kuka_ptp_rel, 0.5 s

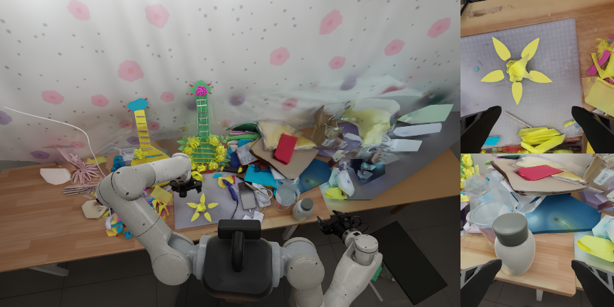R joints -128 -75 150 -121 7 29 73, 253 -410 155, 75 31 -58, 38 -93 0, 82. L joints 130 56 -104 -110 12 -36 -28, 367 240 152, 0 0 -100, -1 100 0, 82. Camera -153 11 1331, 53 2 -85, 3 -100 -1

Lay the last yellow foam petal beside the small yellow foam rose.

END
